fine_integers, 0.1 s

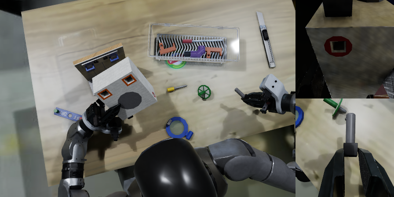R 90 -315 75, 51 51 -70, 45 -85 -29, 15. L 254 32 166, 16 -86 49, 80 -18 -57, 60. Camera 100 19 931, 15 -8 -99, -46 -89 0
9015,-31509,7516,-25061,-4684,-8900,1518,25383,3208,16611,4149,11911,-18749,6021

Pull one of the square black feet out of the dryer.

7798,-34858,6877,-26407,-4663,-8445,0,25378,3205,16610,4149,11913,-18739,1874
